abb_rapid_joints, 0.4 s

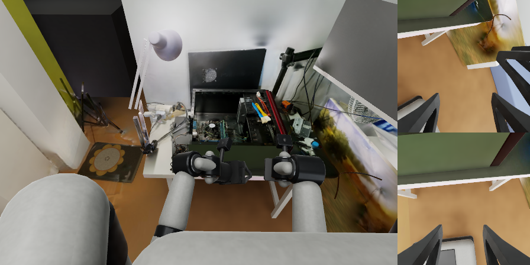R joints 30 -1 -5 -142 -10 81 1, 436 -188 231, 53 -7 -84, -12 -99 0, 44. L joints 21 2 -19 -121 26 74 -6, 421 -80 227, 27 -73 -63, -33 -68 65, 55. Torso joints 707. Base. Camera 66 60 803, 69 1 -72, 1 -100 0
T_ROB_R: MoveAbsJ [30.2,-0.8,-4.9,-142.0,-10.5,80.7,1.3], vmax, fine, tool0;
T_ROB_R: g_MoveTo 43.6;
T_ROB_L: MoveAbsJ [20.6,1.8,-18.6,-120.5,26.2,74.1,-6.4], vmax, fine, tool0;
T_ROB_L: g_MoveTo 54.6;
Set_torso [707.5];
Set_base [0.0,0.0,0.0];

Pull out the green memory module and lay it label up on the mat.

T_ROB_L: g_MoveTo 54.0;
Set_base [19.7,3.0,0.4];
